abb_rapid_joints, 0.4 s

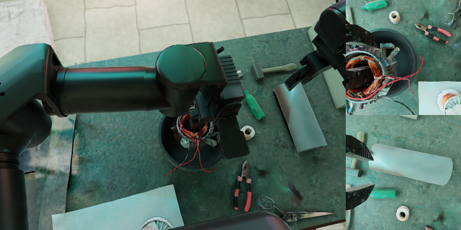R joints 65 -137 -42 -67 79 -65 -16, 475 -423 177, 0 0 -100, -32 95 0, 52. L joints -95 12 -98 -102 -1 7 -83, 344 -90 247, -1 0 -100, -12 99 1, 42. Camera 166 20 870, 33 -3 -94, -10 -100 0
T_ROB_R: MoveAbsJ [65.5,-137.3,-41.6,-66.5,78.7,-64.5,-15.9], vmax, fine, tool0;
T_ROB_R: g_MoveTo 52.0;
T_ROB_L: MoveAbsJ [-94.9,11.6,-97.6,-101.9,-0.6,7.2,-83.2], vmax, fine, tool0;
T_ROB_L: g_MoveTo 41.9;

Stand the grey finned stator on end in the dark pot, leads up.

T_ROB_R: g_MoveTo 52.7;
T_ROB_L: MoveAbsJ [-93.3,11.2,-98.8,-100.8,-2.3,7.1,-81.7], vmax, fine, tool0;
T_ROB_L: g_MoveTo 0.0;
